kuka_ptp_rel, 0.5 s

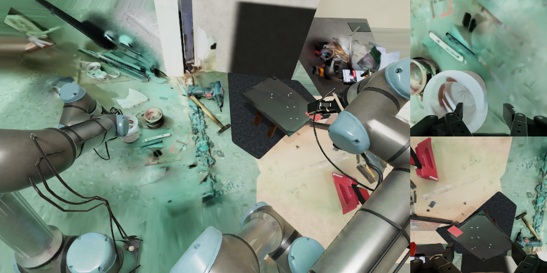R joints 45 -127 111 -95 -70 -41, 374 -363 404, 48 0 -88, 0 100 1, 88. L joints 90 -78 121 -146 -99 -56, 528 400 70, 21 -15 -97, -79 55 -26, 64. Camera -117 1 966, 57 -1 -82, 2 -100 2

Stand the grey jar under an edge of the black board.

L: PTP_REL {A1 -0.12, A2 0.92, A3 0.26, A4 -1.22, A5 -0.07, A6 -0.14}
L: GRIP(16.2)
